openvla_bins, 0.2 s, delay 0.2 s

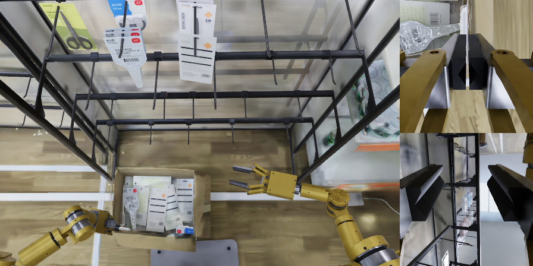R 128 159 1315, -94 -17 29, -27 90 -36, 44. L -360 406 1503, 16 37 91, -13 93 -36, 2. Camera 1909, -1 -35 -94

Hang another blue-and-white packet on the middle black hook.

128 128 128 128 128 128 126 126 118 102 127 128 128 0
